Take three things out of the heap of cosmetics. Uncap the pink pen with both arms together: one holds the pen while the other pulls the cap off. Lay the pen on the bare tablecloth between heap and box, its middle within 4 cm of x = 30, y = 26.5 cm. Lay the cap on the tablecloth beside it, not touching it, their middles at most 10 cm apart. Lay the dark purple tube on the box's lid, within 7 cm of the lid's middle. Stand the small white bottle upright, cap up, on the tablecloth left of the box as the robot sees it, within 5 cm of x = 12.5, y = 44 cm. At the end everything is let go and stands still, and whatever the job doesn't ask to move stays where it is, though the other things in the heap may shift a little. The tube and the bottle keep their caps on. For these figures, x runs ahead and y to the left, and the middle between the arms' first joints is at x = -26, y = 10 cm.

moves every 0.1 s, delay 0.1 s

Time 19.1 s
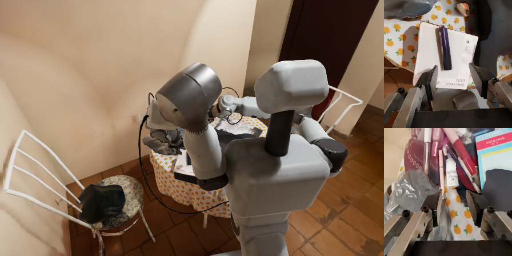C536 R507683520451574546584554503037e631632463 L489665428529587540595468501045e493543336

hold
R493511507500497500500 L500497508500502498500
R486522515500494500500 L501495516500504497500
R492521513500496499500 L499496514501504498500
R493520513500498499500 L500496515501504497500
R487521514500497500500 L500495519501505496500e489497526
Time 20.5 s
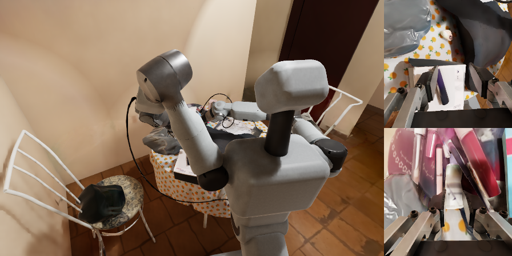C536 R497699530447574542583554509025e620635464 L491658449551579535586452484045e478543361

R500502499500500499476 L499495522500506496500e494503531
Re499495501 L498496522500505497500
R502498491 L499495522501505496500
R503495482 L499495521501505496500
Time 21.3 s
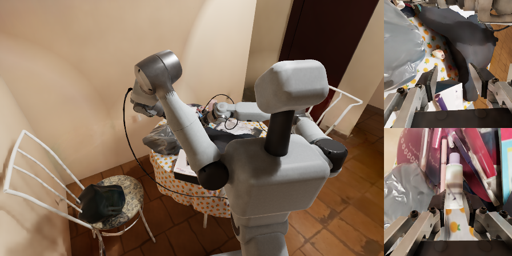C536 R499693522447571546583554513025e626632464 L491654466566570528575441472045e471548381

R502468484511496502490 L499497514500503498500
R503471480513496502490e514480498 L499497515501503498500
R503472475516496502490e514480498 L500496517501504497500
R501483480510496501490 L499498511500503498500
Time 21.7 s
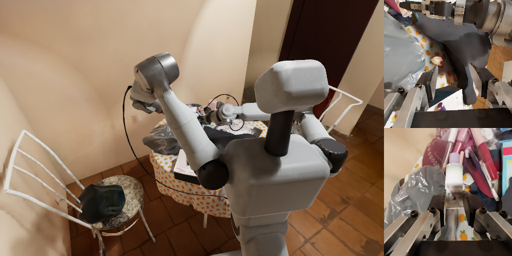C536 R501680516442560556581553526025e632627463 L492652472570567526571438468045e469552388

R501486477509496502490 L498498511500503498500
R503480476514497503490 L499496514501504497500
R501489477509497501490 L498499511501503498500
R500489475509496501490 L499499511501502499500
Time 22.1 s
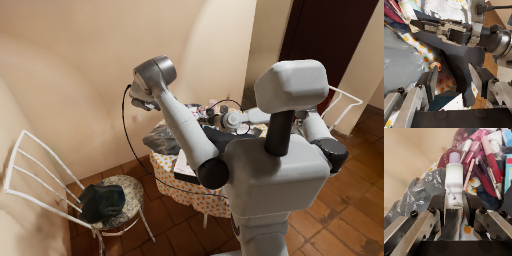C536 R501674507438549562578550538025e635624463 L492651476574564523567435465045e466555393

R503481475514497502490 L499497514500503498500
R502488476510497501490 L499497511500503498500e488511507
R501490477509496501490 L498499510501502499500e487512504
R502486480511497502490 L500497511501502498500
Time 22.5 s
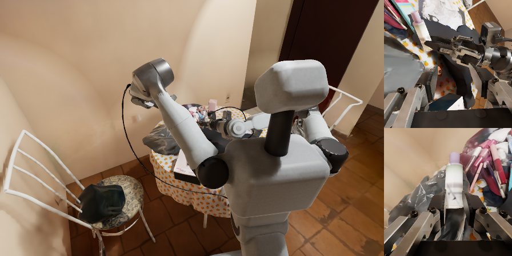C536 R502668498435537566575545548025e636622462 L492650481576561520564433462045e464559397

R502489478509497502490 L500497510500503498500
R501494486505498501490 L498500506
R500494489505498501490e502508500 L498500505
R500492490506499501490e502511500 L499499505501501499500e492507500
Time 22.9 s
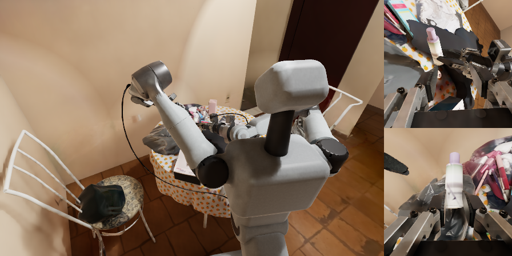C536 R503664492432528568572540556025e636621462 L492649484578559519561431461045e462562400

R501496489504499501490 L500499505e490508501
R500495490503498501490 L499499504500501499500
R500496492503499500490 L499499504
R501496495e502508500 L498500503
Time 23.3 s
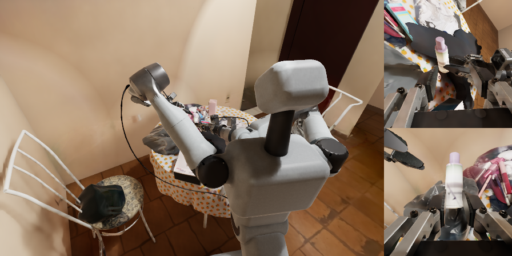C536 R503662488431523568571538559025e636623462 L492648486580558518560431460045e460564401

R500496494502499501490e503510499 L499500502
R501496495502499501490 L500500502500501500500
R501496496503499501490 L500500502e494506500
R500497496 L499500502e493506499
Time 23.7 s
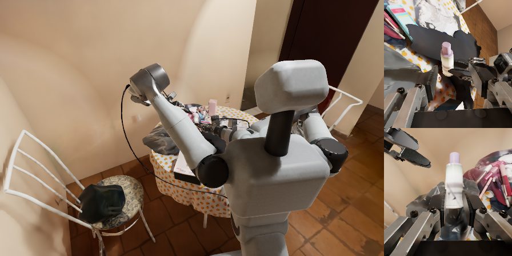C536 R503660486430520568570536561025e637625462 L492648486580558517559430459045e460565402

R500499498 L499499502
hold
L498501500
L498501500
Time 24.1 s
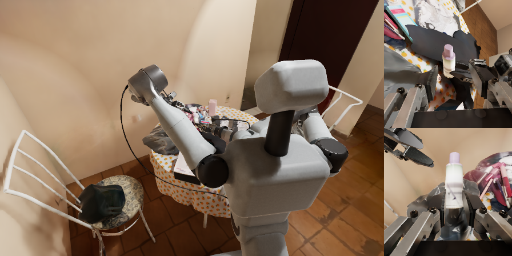C536 R503660485430520569570535562025e637625462 L492648487580557517559430459045e459566401

hold
hold
hold
hold
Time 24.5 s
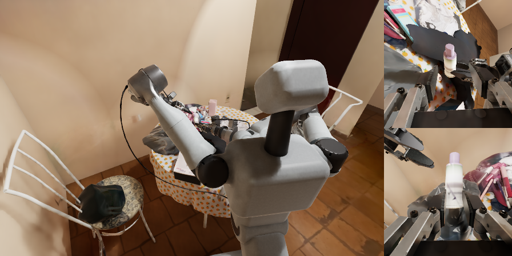C536 R503660485430519568570535562025e636625462 L492648487580558517559430459045e459566402

hold
L511510502501505500500
L522520505502508500500
L519516503501506500500
L515510502
L516510502
